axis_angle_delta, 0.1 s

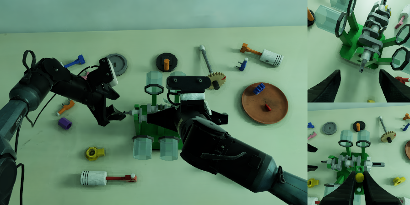R 290 -50 261, 62 5 -78, -1 -100 -7, 13. L 355 114 153, 3 -60 -80, -94 -28 18, 65. Camera 18 12 855, 44 0 -90, -2 -100 -1

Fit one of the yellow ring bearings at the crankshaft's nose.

right position: 2.8 2.4 -1.9; rotation: -0.28 -0.85 -0.45 3.5; gripper: 0.0
left position: -0.4 3.0 -0.3; rotation: -0.43 0.42 0.80 6.9; gripper: 6.5
